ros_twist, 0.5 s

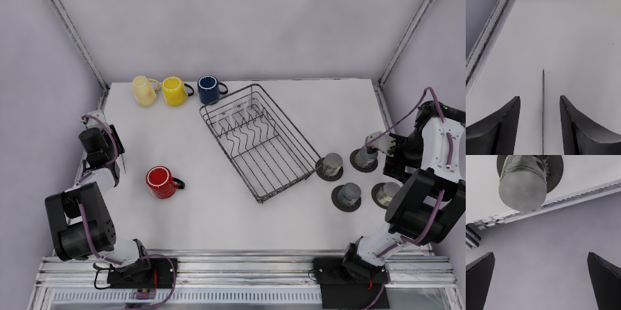R 249 -475 155, 2 -1 -100, 94 -34 2, 86. L 393 444 116, 86 31 -41, 33 -94 -1, 34. Camera -156 7 954, 51 3 -86, 0 -100 -3

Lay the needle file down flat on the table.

right_twist: {linear: {x: 0.000, y: 0.000, z: -0.001}, angular: {x: -0.01, y: 0.01, z: 0.00}}
right_gripper: {position: 0.086}
left_twist: {linear: {x: 0.000, y: 0.000, z: 0.000}, angular: {x: 0.00, y: 0.00, z: 0.00}}
left_gripper: {position: 0.034}
